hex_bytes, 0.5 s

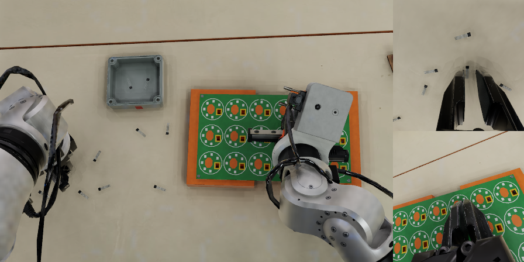R 73 645 197, 3 64 77, 100 1 -4, 1. L -248 676 135, -13 98 -13, -67 1 74, 14. Camera 690, -8 96 26, 100 8 0

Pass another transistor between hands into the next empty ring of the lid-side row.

7E9804820800800800FFF7F87FA80E800800800D21
